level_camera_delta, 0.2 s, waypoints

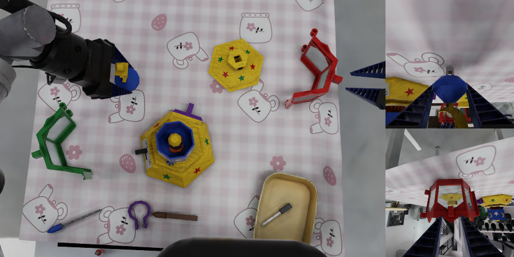R 332 868 286, -72 64 26, -34 0 -94, 34. L -144 931 312, 52 85 -1, 3 0 100, 54. Camera 968, 0 98 21, 100 0 0

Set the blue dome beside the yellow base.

R500500500500500500499 L499500499500500500515
